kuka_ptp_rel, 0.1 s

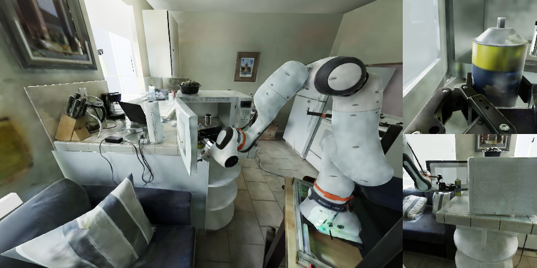R joints 14 17 -1 -130 -126 114 -28, 680 -17 408, 82 -57 -4, -57 -82 0, 58. Camera 269 670 775, 46 -79 -41, -86 -51 1

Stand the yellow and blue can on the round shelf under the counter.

PTP_REL {A1 1.24, A2 -2.61, A3 1.02, A4 -2.82, A5 2.39, A6 -1.65, A7 -0.86}
GRIP(17.9)
